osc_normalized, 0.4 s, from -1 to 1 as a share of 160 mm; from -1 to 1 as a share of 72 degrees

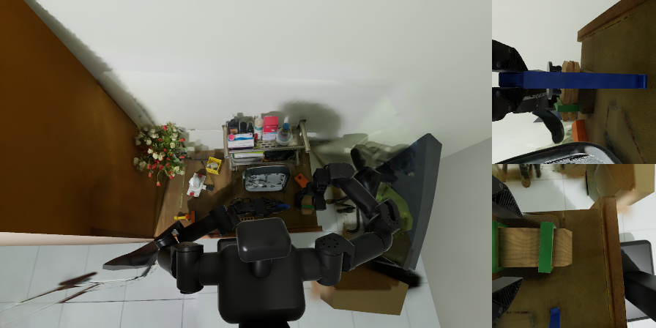R 289 -312 86, -18 3 -98, 10 100 1, 72. L 246 -150 158, 8 -93 -37, 100 9 -1, 16. Camera 72 40 1344, 33 -1 -94, -4 -100 0

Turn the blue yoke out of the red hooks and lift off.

[0.000, 0.000, 0.000, 0.000, 0.000, 0.000, -0.41, 0.007, 0.007, -0.111, -0.006, -0.002, 0.001, 1.00]
